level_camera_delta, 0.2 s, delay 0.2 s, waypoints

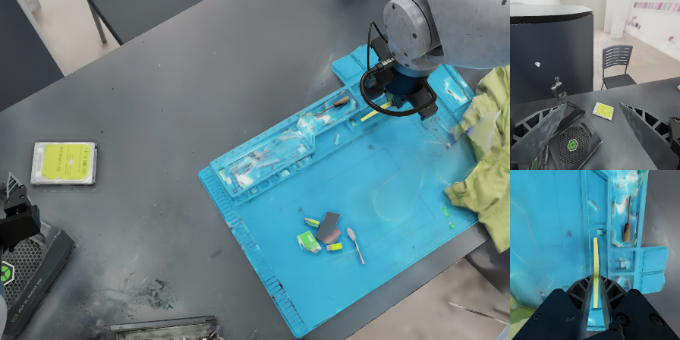R 219 930 421, 0 100 0, -49 0 87, 6. L -311 685 193, -28 58 77, 93 -2 36, 83. Camera 958, 0 95 31, 100 0 0

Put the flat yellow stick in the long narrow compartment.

R502502506500498500494
